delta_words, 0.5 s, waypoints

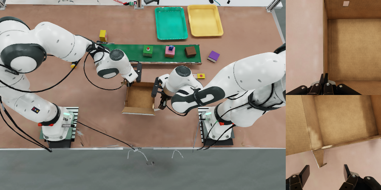R 130 1005 295, -19 97 -14, 26 18 95, 70. L -60 1046 456, 18 98 1, -6 2 -100, 4. Camera 1124, 1 95 33, 100 -1 0

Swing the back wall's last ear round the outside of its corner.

R right 5 down 12 near 2 tipaway 1 ccw 10 tipleft 3 L left 1 down 3 near 1 tipaway 0 close 4
